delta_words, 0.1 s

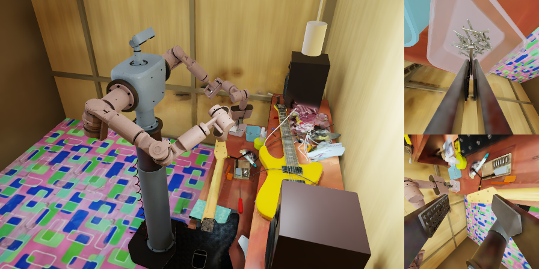R 128 856 1270, 23 75 62, -26 67 -70, 66. L 242 1103 1744, -6 91 41, -99 1 -17, 4. Camera 1170, 0 56 83, 100 0 0

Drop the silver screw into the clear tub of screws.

R right 0 tipaway 0 open 1 L down 13 tipaway 0 close 4
